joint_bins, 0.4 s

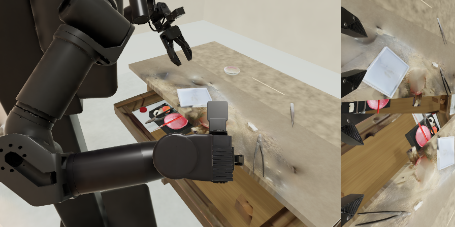R joints 39 -35 -36 -125 1 12 78, 273 -338 62, 30 57 -77, 93 -36 9, 90. L joints 18 40 11 -152 -8 64 -69, 333 203 117, 36 -53 -77, -87 -50 -6, 63. Camera 34 -772 603, 18 77 -61, 97 -23 0

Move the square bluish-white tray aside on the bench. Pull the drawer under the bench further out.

128 103 142 151 133 80 144 206 87 158 79 134 131 128 117 113
